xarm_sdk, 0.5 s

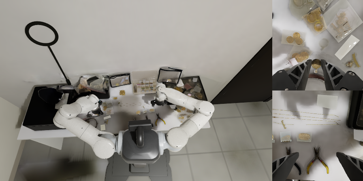R 358 -188 117, 0 0 -100, 9 -100 0, 79. L 353 360 44, -1 -1 -100, -59 -81 1, 19. Camera -174 21 1326, 51 -2 -86, -6 -100 -2
right.set_servo_cartesian([357.6, -188.3, 116.6, -179.7, 0.0, 4.9])
right.set_gripper_position(820)
left.set_servo_cartesian([352.6, 359.9, 44.1, 179.2, 0.4, -36.2])
left.set_gripper_position(200)

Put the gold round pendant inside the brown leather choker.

right.set_servo_cartesian([357.7, -188.3, 116.7, -179.7, 0.0, 4.9])
right.set_gripper_position(829)
left.set_servo_cartesian([299.5, 428.6, 46.0, 178.8, -0.2, -53.7])
left.set_gripper_position(88)
